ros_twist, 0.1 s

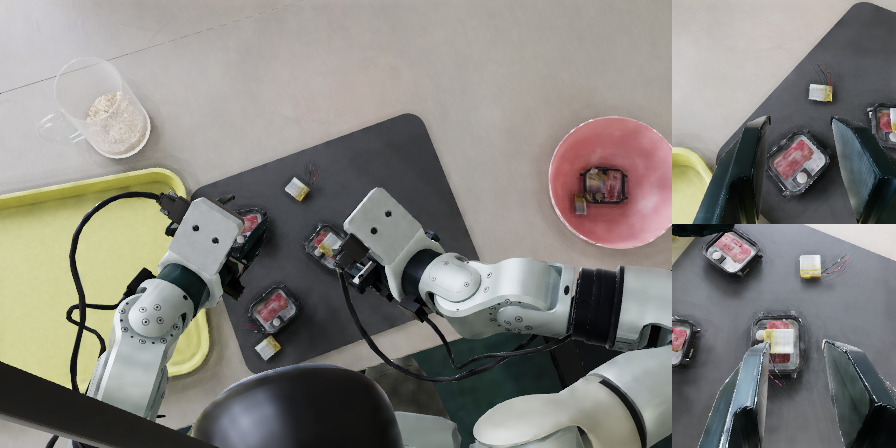R 226 -68 42, 54 49 -68, 60 -79 -10, 29. L 273 28 59, 61 -58 -54, -71 -70 -4, 36. Camera 78 -18 946, 18 -4 -98, -23 -97 0

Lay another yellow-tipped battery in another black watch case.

right_twist: {linear: {x: 0.010, y: -0.251, z: 0.055}, angular: {x: -0.25, y: -0.03, z: 0.17}}
right_gripper: {position: 0.070}
left_twist: {linear: {x: 0.052, y: -0.091, z: -0.038}, angular: {x: 0.23, y: 0.24, z: -0.30}}
left_gripper: {position: 0.034}
